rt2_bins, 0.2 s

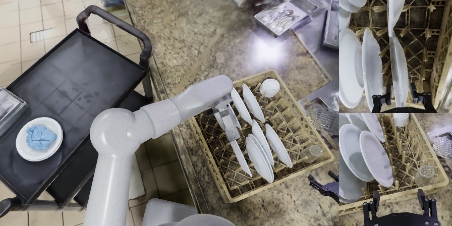R 357 -425 216, 75 33 -58, 39 -92 -1, 71. L 547 -31 185, 23 -16 -96, -54 80 -26, 36. Camera 121 80 1026, 41 9 -91, 22 -98 0

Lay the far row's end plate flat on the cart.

0 128 128 128 128 128 128 0 128 128 128 128 128 128 146
